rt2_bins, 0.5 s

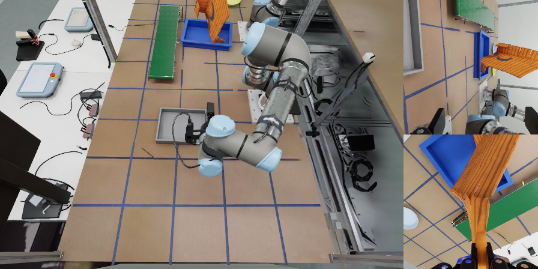R 358 -240 555, 34 -24 -91, 58 82 0, 12. L 407 640 311, -1 -94 -34, 0 -34 94, 88. Camera 469 1155 1027, -4 -49 -87, -100 1 4

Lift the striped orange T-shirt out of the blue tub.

0 128 128 128 128 128 129 255 128 128 128 128 128 128 0
